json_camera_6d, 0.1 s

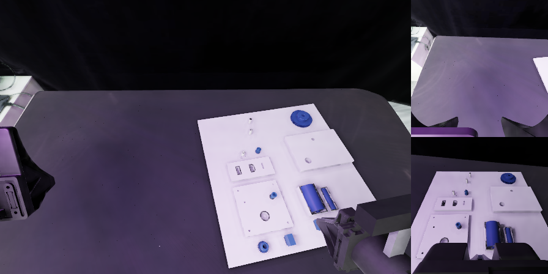R 227 169 387, -14 -36 92, 98 -15 9, 6. L -262 69 282, -9 -24 97, 100 -6 8, 73. Camera 491, 1 -55 -84
{"right": {"position": [0.227, 0.169, 0.387], "rotation": [-0.103, -0.919, -0.380, 0.984, -0.150, 0.095], "gripper": 0.006}, "left": {"position": [-0.262, 0.069, 0.282], "rotation": [-0.036, -0.968, -0.247, 0.995, -0.057, 0.079], "gripper": 0.073}}

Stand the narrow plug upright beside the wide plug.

{"right": {"position": [0.231, 0.184, 0.386], "rotation": [-0.113, -0.914, -0.390, 0.978, -0.171, 0.117], "gripper": 0.000}, "left": {"position": [-0.262, 0.069, 0.282], "rotation": [-0.036, -0.969, -0.245, 0.995, -0.057, 0.081], "gripper": 0.074}}
